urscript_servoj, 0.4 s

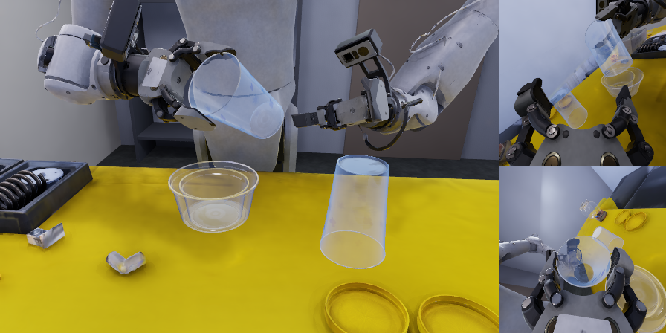R joints -94 -69 71 -117 -12 -17 46, 311 34 210, 30 95 -4, 55 -20 -81, 93. L joints 89 -22 -21 -108 65 38 58, 238 175 163, 73 -66 18, -55 -73 -40, 120. Camera 791 125 312, -91 -10 -40, -11 99 0
servoj([-1.6369, -1.2066, 1.2404, -2.0365, -0.2081, -0.2943, 0.8081]) # right
rq_move(59) # right
servoj([1.5614, -0.3833, -0.3727, -1.8809, 1.1309, 0.6694, 1.0133]) # left
rq_move(1) # left

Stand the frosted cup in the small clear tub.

servoj([-1.6418, -1.1599, 1.2466, -2.1244, -0.4209, -0.3939, 0.7958]) # right
rq_move(145) # right
servoj([1.6508, -0.3411, -0.4471, -1.9503, 0.9858, 0.6185, 0.9275]) # left
